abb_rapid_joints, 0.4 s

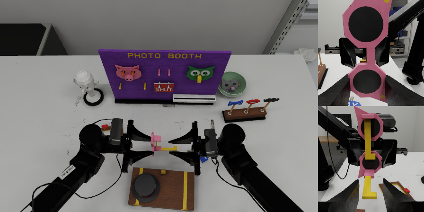R joints 25 77 46 24 -66 -4, 237 -31 233, 2 100 -1, 100 -2 0, 29. L joints -24 73 43 35 68 0, 238 33 241, -5 -100 0, -100 5 0, 38. Camera 5 0 908, 49 1 -87, 1 -100 -1
T_ROB_R: MoveAbsJ [25.4,76.6,46.0,23.6,-66.1,-3.7], vmax, fine, tool0;
T_ROB_R: g_MoveTo 29.4;
T_ROB_L: MoveAbsJ [-23.8,73.5,42.9,35.1,68.0,-0.2], vmax, fine, tool0;
T_ROB_L: g_MoveTo 38.3;

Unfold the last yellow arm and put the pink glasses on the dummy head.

T_ROB_R: MoveAbsJ [30.9,79.2,52.0,21.8,-60.2,-1.8], vmax, fine, tool0;
T_ROB_R: g_MoveTo 30.5;
T_ROB_L: MoveAbsJ [-23.8,73.5,42.9,35.1,67.9,-0.3], vmax, fine, tool0;
T_ROB_L: g_MoveTo 0.0;
